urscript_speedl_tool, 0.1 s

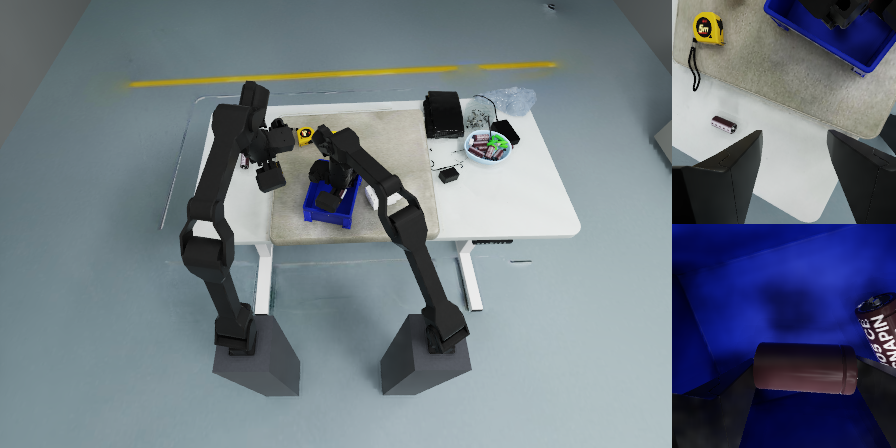R 2 872 608, -3 100 5, 44 -4 90, 58. L -176 691 588, 7 93 37, 33 33 -88, 43. Camera 920, -1 86 50, 100 1 0

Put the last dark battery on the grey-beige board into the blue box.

speedl(in_tool([-0.007, -0.004, 0.068, 0.06, -0.11, 0.00]), a=5) # right
rq_move(116) # right
speedl(in_tool([0.000, 0.000, 0.000, 0.00, 0.00, 0.00]), a=5) # left
rq_move(124) # left
